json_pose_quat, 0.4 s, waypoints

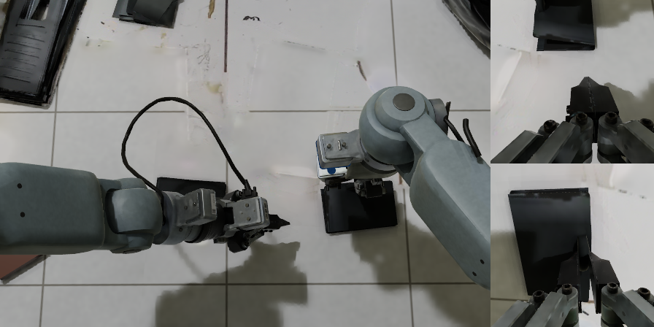R 402 -151 41, -1 1 -100, 99 16 0, 9. L 327 -33 51, 14 -75 -64, -98 -18 0, 0. Camera 102 18 1187, 27 2 -96, 6 -100 0
{"right": {"position": [0.402, -0.151, 0.041], "rotation": [0.005, -0.646, -0.763, -0.002], "gripper": 0.009}, "left": {"position": [0.327, -0.033, 0.051], "rotation": [0.270, 0.695, -0.582, 0.324], "gripper": 0.000}}

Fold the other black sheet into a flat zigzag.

{"right": {"position": [0.405, -0.154, 0.027], "rotation": [0.001, -0.646, -0.763, -0.001], "gripper": 0.000}, "left": {"position": [0.325, -0.029, 0.058], "rotation": [0.272, 0.693, -0.584, 0.325]}}
